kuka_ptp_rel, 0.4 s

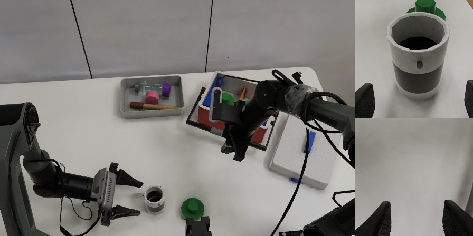R joints 23 87 -51 20 47 -68, 259 -141 145, 10 33 -94, 97 -23 2, 40. L joints 0 125 -25 94 -66 5, 173 100 48, -12 -90 -41, -99 13 0, 71. Camera -211 34 919, 58 -6 -81, -10 -99 0

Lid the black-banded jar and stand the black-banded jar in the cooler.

R: PTP_REL {A1 8.23, A2 1.42, A3 3.59, A4 2.97, A5 -1.88, A6 -11.30}
R: GRIP(40.4)
L: PTP_REL {A1 0.02, A2 0.05, A3 0.01, A4 0.01, A5 0.01, A6 0.02}
L: GRIP(72.4)
